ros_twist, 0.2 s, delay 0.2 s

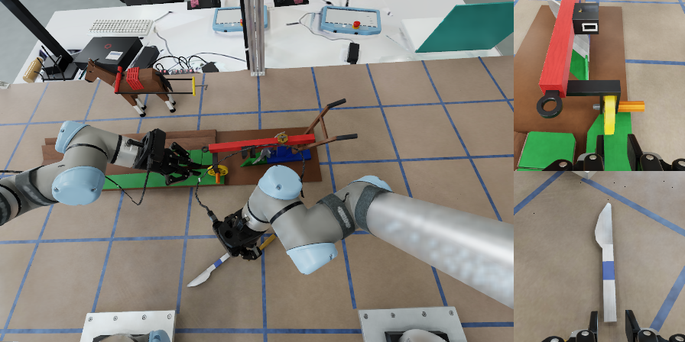R 272 83 44, -31 41 -86, 80 60 0, 28. L 506 199 89, 3 -71 -71, -100 -5 0, 24. Camera 219 -14 696, 41 3 -91, -2 -100 -5

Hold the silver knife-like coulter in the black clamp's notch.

right_twist: {linear: {x: -0.010, y: 0.017, z: -0.028}, angular: {x: 0.00, y: 0.00, z: 0.00}}
right_gripper: {position: 0.028}
left_twist: {linear: {x: 0.000, y: 0.000, z: 0.000}, angular: {x: 0.00, y: 0.00, z: 0.00}}
left_gripper: {position: 0.025}
